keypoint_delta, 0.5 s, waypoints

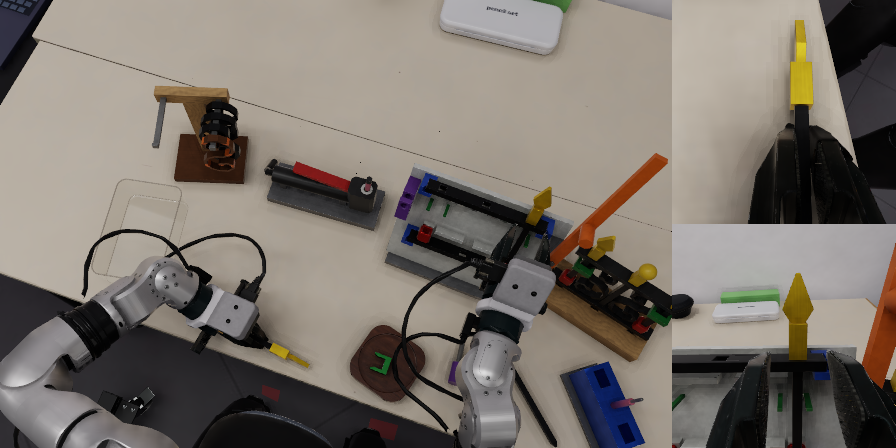R 229 714 253, 38 6 92, 92 0 -38, 33. L -111 909 167, 66 68 -33, -45 0 -89, 8. Camera 922, 0 93 36, 100 0 0

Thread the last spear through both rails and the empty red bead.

R500500500496500502504500498 L503473503511495513503494499
